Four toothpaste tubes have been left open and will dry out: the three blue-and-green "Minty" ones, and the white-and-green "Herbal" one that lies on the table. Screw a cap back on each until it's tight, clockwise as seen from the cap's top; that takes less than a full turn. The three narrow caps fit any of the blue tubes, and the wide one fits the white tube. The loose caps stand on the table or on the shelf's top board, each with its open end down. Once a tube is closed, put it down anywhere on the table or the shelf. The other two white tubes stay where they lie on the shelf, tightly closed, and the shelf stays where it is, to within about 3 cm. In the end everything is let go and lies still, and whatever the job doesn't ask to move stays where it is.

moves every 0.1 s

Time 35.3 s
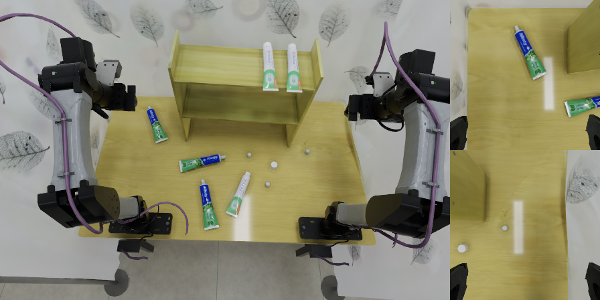C562 R597652360501590543600500496090 L423651367505588547600496497090

R493505498501497500460 L506506496499499500463
R485511497502495500460 L512512491497498500463
R467524492507488499463 L526527479494496500478
R451531489512482498484 L537535470492494500500
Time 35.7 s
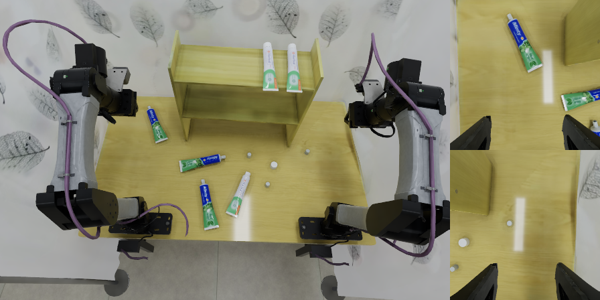C562 R590660357497591542600501505039 L429657363505591541600496495053

R442536488517477498491 L544543462492491501500
R440535494521477498500 L544545461492488501500
R440537504519477500500 L542548463493486501500
R438537511517478502500 L540549465494484501500
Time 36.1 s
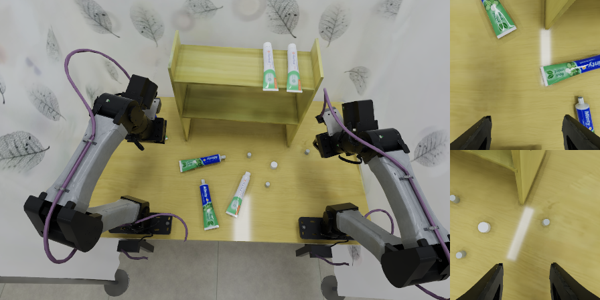C562 R570677349484586549594498535035 L447674349504596529600498495053

R438537520512481503500 L540549465495483500500
R437537524510482503500 L541549465496482500500
R435538527508484503500 L542548465498481500500
R434540527508484503500 L543550466498481500500
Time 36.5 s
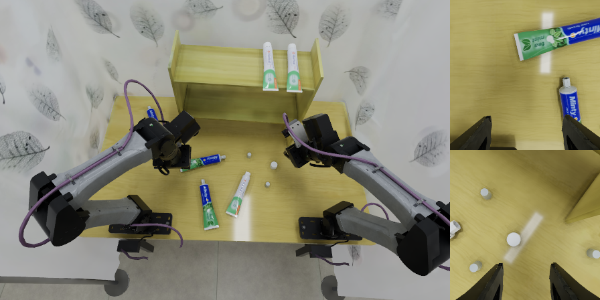C562 R550695350473586544582497557035 L462690335500598521600500500053

R434538528507485505500 L543551466498481500500
R434532530508486507500 L543550467499481499500
R443523530507490508500 L538542472501482498500
R451517525506491508500 L534536477502483497500
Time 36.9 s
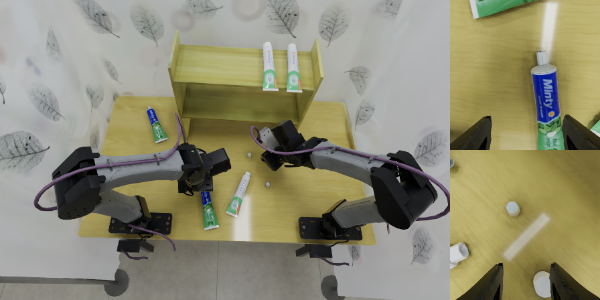C562 R535711354468587538574497568035 L475705324496598517600502507053

R464503521506494508500 L523525485502486497500
R471495518506496508500 L514517491502488498500
R478488515506497507500 L504509496502491499500
R483488512505498506500 L498505498501494501500
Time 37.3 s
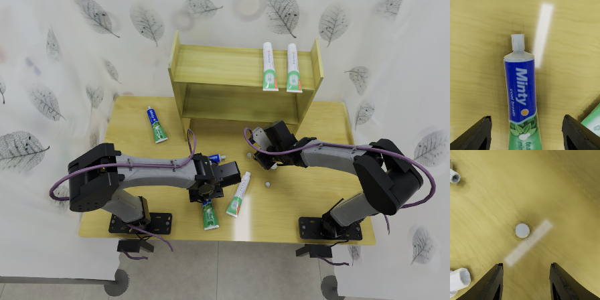C562 R529714357464585538571499570035 L484711319500598518598497518053

R487490509503498505500 L494503500501496502500
R489491507503498504500 L492503500501498503500
R490492506502498503500 L491503499501498504500
R491492506502499503500 L490503499500499504500
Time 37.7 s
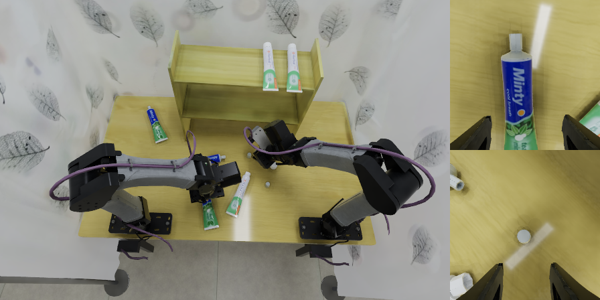C562 R527713358462584539571499571035 L484712319500598518598496520053

R492493506502499502500 L491502499500499504500
R494496503 L492502500500500504500
R497499501 L493501500500500503500
L495501500
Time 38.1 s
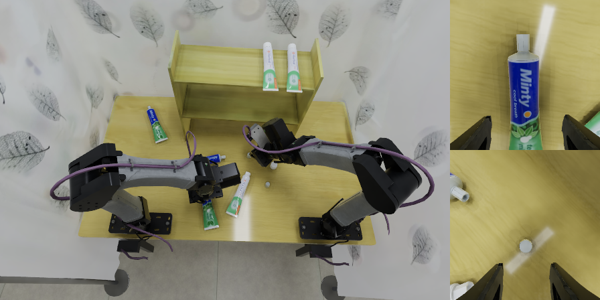C562 R526712359460582540570499571035 L482712319498598518598499520053

L497500500
hold
hold
hold
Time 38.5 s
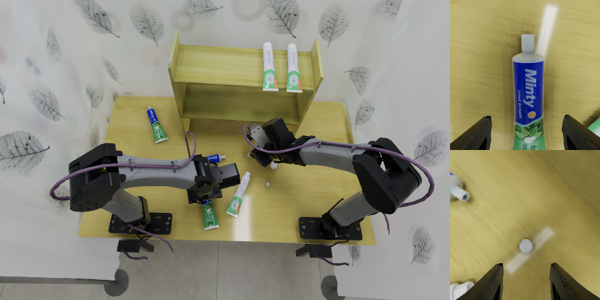C562 R526712359460582540570499571035 L482712319496598518598500520053

hold
R498507501 L501507501
R496515503 L501514503
R494523505 L502524504501500500500
R493527507 L504529506
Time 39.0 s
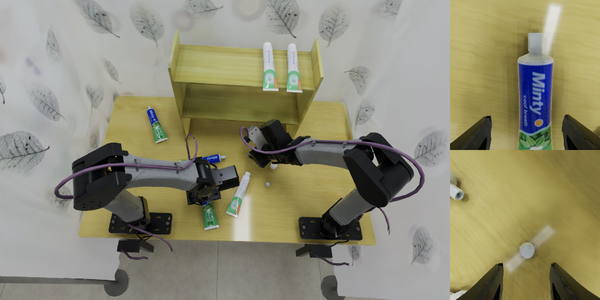C562 R524717360461583539570500572035 L480717319494598518598503520053

R493525508 L507528507502500497500
R493523507 L509524508502500496500
R495515506 L510517507502500495500
R497509504 L509512506501500496500
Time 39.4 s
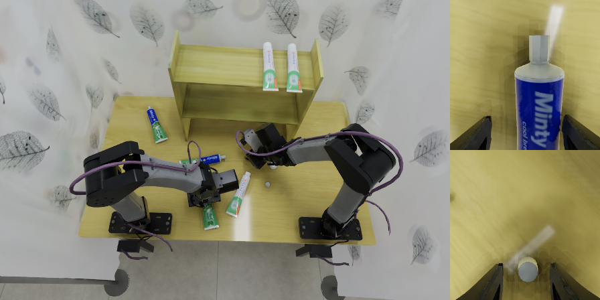C562 R522724362460583538569500572035 L480724320493598518598503521053

R499504502 L508506505501500496500
R500502501 L507503505501501497500
R502503499 L505502504
R503504498 L503502503
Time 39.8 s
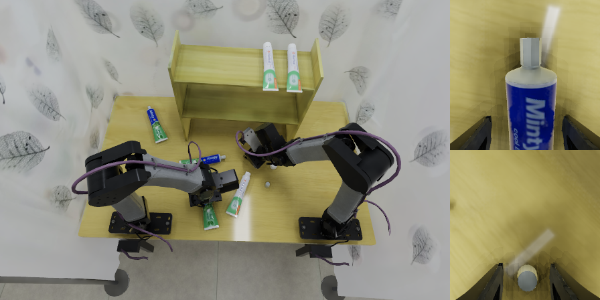C562 R521724363459582540569499572035 L481725320495598519598501521053

R503504498 L503502502
R503504497 L502502502
R504504497 L502501502
R504504497 L501501502
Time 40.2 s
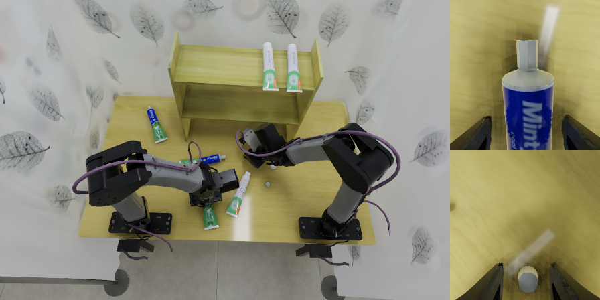C562 R521724363459582540569499572035 L481725321496598519598500520053

R504504497
R503503497
R502502499
hold
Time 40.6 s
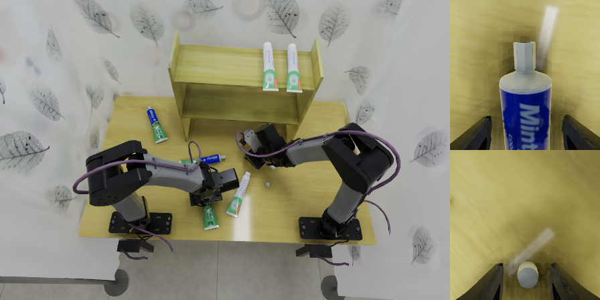C562 R522725362460582540570499572035 L482726321496598519598500520053

hold
hold
R500500500500500500474 L500500499500500500461
R500500500500500500474 L500500499500499500461
R500500500500500500486 L500500500500499500478
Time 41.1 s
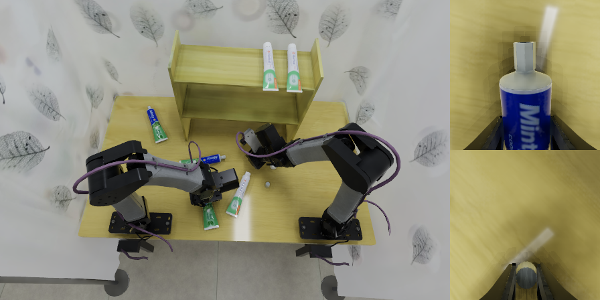C562 R522725362460582540570499572015 L482726321496598519598500520034

R500500500500500500495 L500500500500500500481
R500499499500500500495 L500498500500500500481
R500498500500500500494 L500497500500500500481
R501493499500500500504 L500488499
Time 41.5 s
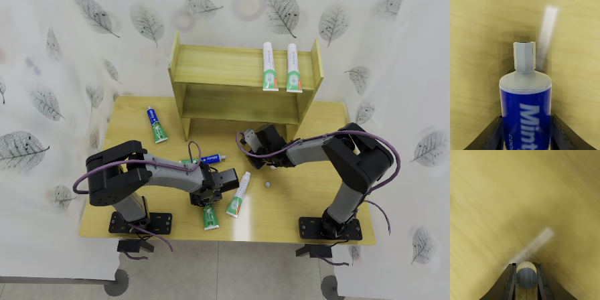C562 R522725362460583540570499572015 L482726321496598519598500520034

R501488498 L500478499
R501476494502495503500 L502468502503516495490
R500463491505490506500 L508459506507533489490
R497451483512478512500 L512460510511548485490
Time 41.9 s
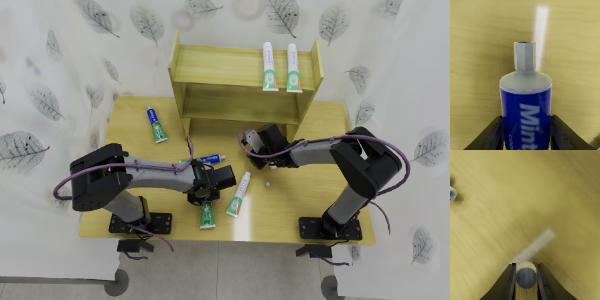C562 R522720360456581540567499575015 L482718321505597522600494504034

R494447475516468517500 L512468513514557486490
R490450468519460521500 L515477514517562487490
R483450465522455524500 L522478514518566485490
R477447462526452526500 L528474513521568482490
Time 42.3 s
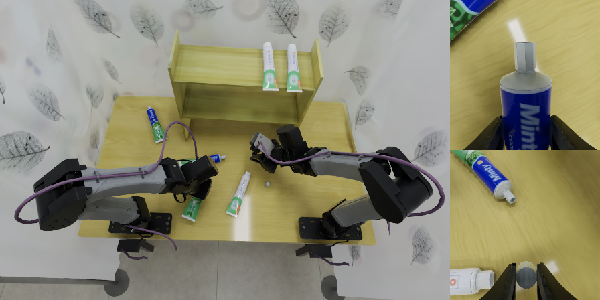C562 R523708351431565532540498592015 L480713326527593525587488452034

R476443459529451527500 L533470511524570480490
R478439457530451529500 L535468509527570477490
R481438455531451531500 L536467507528569476490
R482445455530452530500 L535467505527563476490
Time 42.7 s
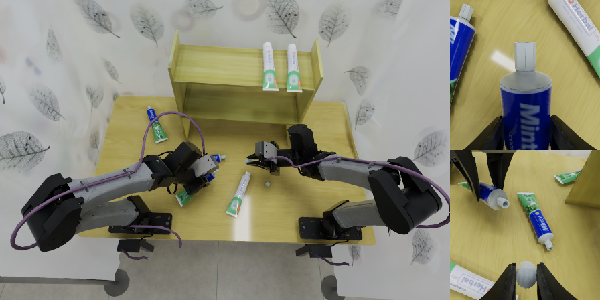C562 R518695340409540509501480598015 L482710330550585517545491411034

R482452455529452530500 L534466503527557476490
R480467463525459525500 L531469500522545478490
R478478472521466521500 L526471499518535481490
R479484484517478516500 L523474498513524484490
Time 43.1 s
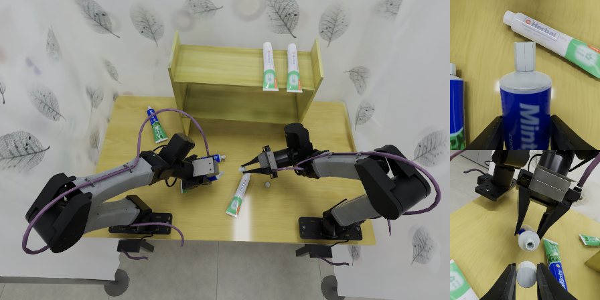C562 R512690330404521480473461588015 L485708331563577507509501400034

R481487492513486512500 L520475499510516486490
R488487498510493509500 L519476501507511487490
R493487501507495507500 L517478503506508488490
R496486502505497505500 L516478503505506489490
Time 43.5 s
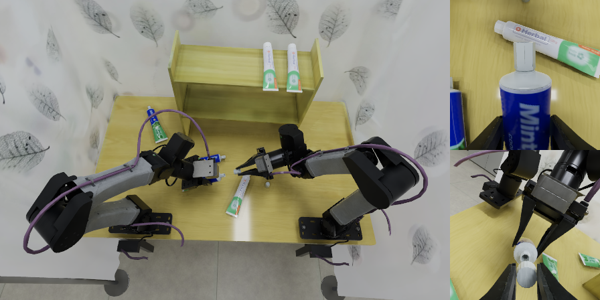C562 R509690329405517475470453583015 L486707330566575504501504400034

R497488501503497504500 L516479504505505489490
R498490500502497503500 L514480503504504490490
R498490500502497503500 L512483503504503492490
R498492500501498502500 L508487503503502494490
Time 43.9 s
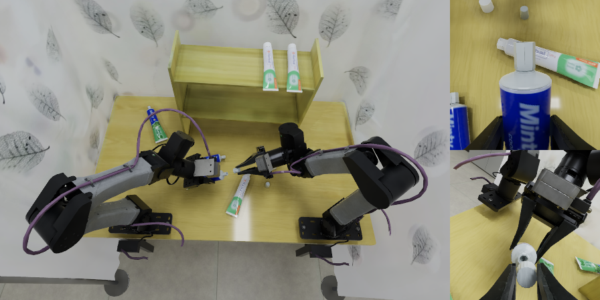C562 R509688329405515474470451582015 L489704331571570504498507400034

R499495500 L505491503502501497490
R500497499 L502496501
R500498499
L499502499
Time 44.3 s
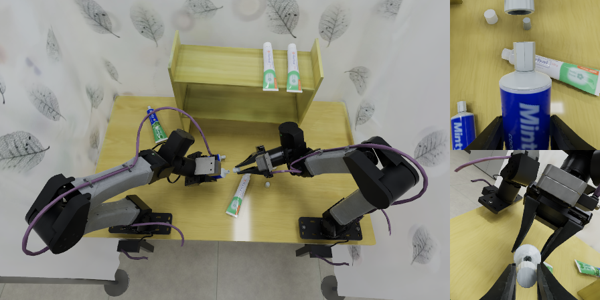C562 R509688329405515473470451581015 L491702332573568504498509400034

L498502499
L498502499
L498502499
L498502499
L499503499
L499503499
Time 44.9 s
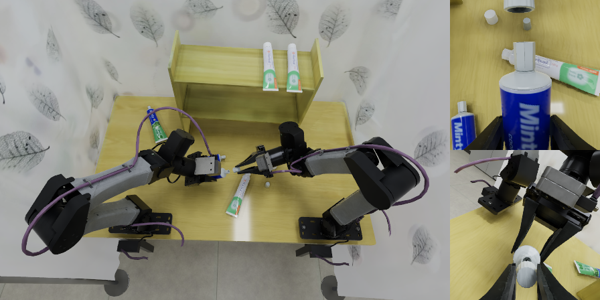C562 R509687329405514473470450581015 L491701331573568504498509400034

L499502500
L498502500
R497501500 L498502500
R493501499
R491502499
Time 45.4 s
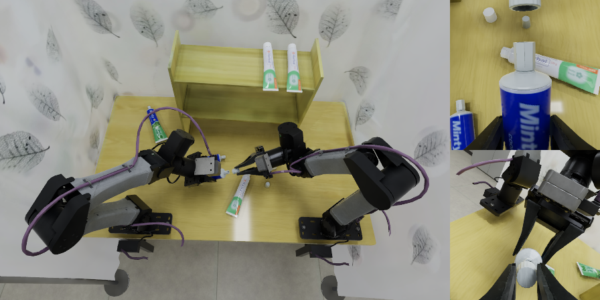C562 R508687328405514472468451581015 L490702331573569504498508400034

R490503502
R493504505
R496505506
R498504506
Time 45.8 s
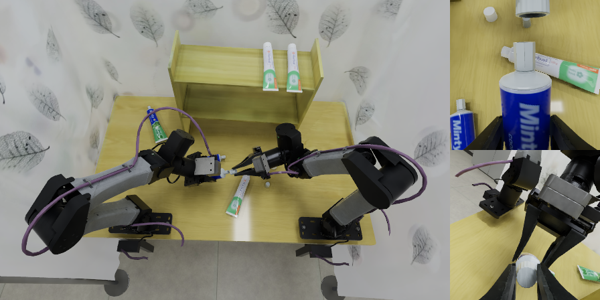C562 R506687327405514472468451581015 L490702331572569504498509400034

R498504505
R498504505
R498504505
R499504504
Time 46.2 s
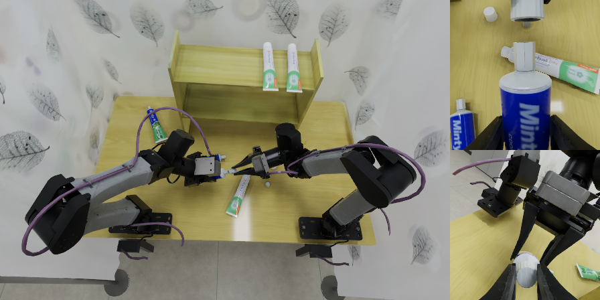C562 R506687328405514473469451581015 L490702331572569504498509400034

R499503502
hold
hold
hold
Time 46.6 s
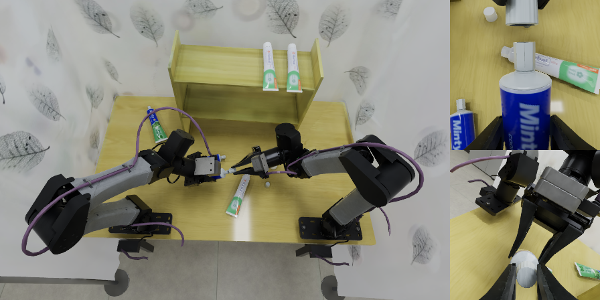C562 R505688329405515474470450581015 L490702331572569504498509400034

hold
hold
R499503500499498500500
R498505500
R496505500
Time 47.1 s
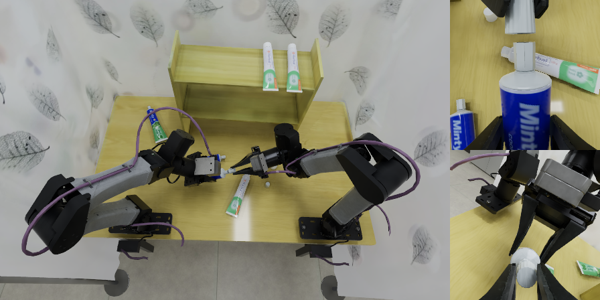C562 R505689329405515473469452582015 L490702331572569504498509400034

R495503499
R493502499
R493503500
R493505501
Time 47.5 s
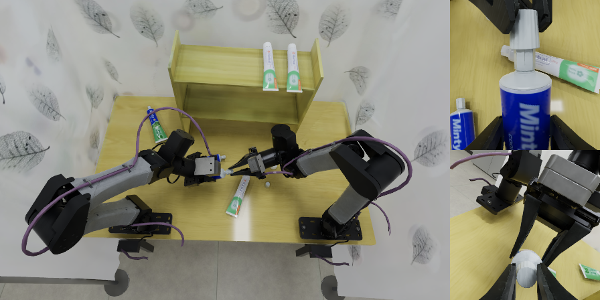C562 R503691329405514472468451581015 L490702331572569504498509400034

R493505501
R495503501
R497502501
hold
